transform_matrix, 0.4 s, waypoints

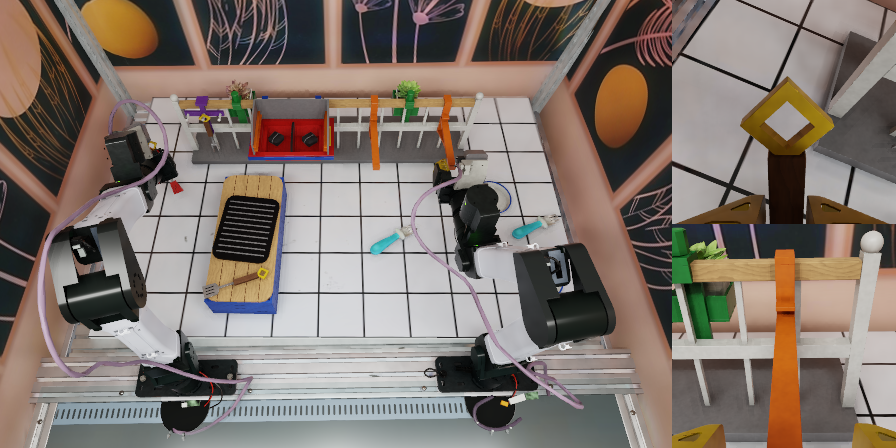R 410 -268 165, 99 -1 -10, -1 -100 0, 48. L 459 402 129, 79 11 -61, 30 -93 22, 11. Camera -164 1 945, 48 0 -88, -1 -100 0
right matrix: 0.101 -0.012 0.995 0.410 0.000 -1.000 -0.012 -0.268 0.995 0.001 -0.101 0.165; gripper: 0.048
left matrix: 0.540 0.295 0.788 0.459 0.350 -0.930 0.108 0.402 0.765 0.217 -0.606 0.129; gripper: 0.011

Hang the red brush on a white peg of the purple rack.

right matrix: 0.102 -0.012 0.995 0.410 0.000 -1.000 -0.012 -0.268 0.995 0.001 -0.102 0.165
left matrix: 0.205 0.087 0.975 0.484 0.142 -0.988 0.058 0.376 0.968 0.126 -0.215 0.158; gripper: 0.000
